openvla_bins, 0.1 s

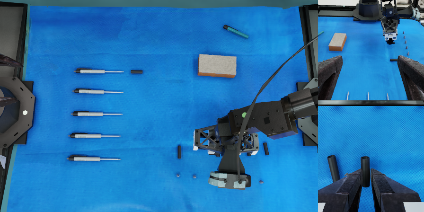R 160 116 739, 0 40 92, -100 -7 4, 8. L -269 -45 503, 100 4 6, -2 96 -27, 63. Camera 769, 1 -24 -97

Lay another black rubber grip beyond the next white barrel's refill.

128 128 128 129 127 128 0 128 128 128 128 128 128 255
